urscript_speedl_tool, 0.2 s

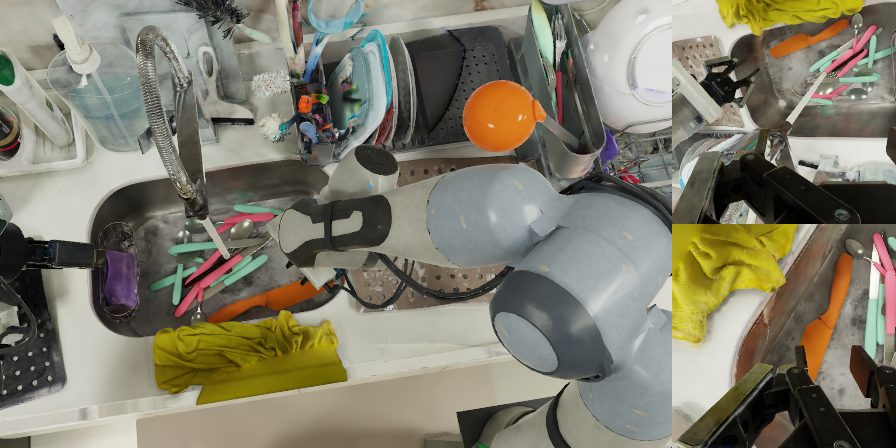R -68 1176 290, -37 89 -27, -66 -5 75, 39. L -348 859 229, 41 89 18, -91 40 9, 88. Camera 1203, 0 95 31, 100 0 0

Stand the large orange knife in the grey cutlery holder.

speedl(in_tool([0.010, 0.090, 0.209, 0.08, 0.09, 0.44]), a=5) # right
rq_move(143) # right
speedl(in_tool([0.017, 0.037, -0.016, -0.08, 0.08, -0.06]), a=5) # left
rq_move(0) # left
